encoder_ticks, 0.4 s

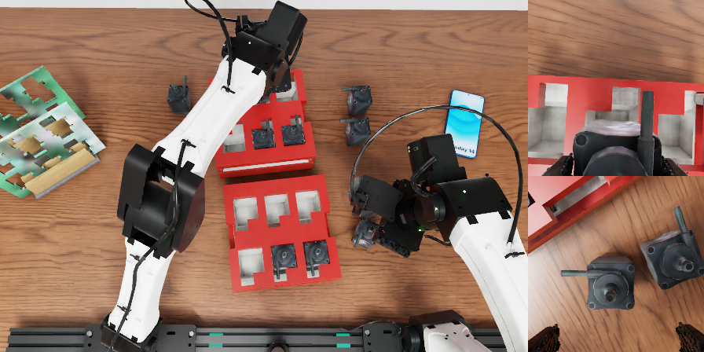R joints 8 69 50 -62 -13 -56, 205 -184 135, 12 22 -97, 91 -42 2, 62. L joints -28 130 119 -56 -15 -33, 492 36 144, 46 5 -89, 13 -99 0, 41. Camera 31 31 903, 32 0 -95, -1 -100 0
2144,2832,2615,1348,1906,1409,62,1732,3524,3399,1416,1882,1676,41

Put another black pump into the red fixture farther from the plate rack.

2136,2829,2560,1389,1898,1417,63,1733,3507,3392,1418,1882,1675,0
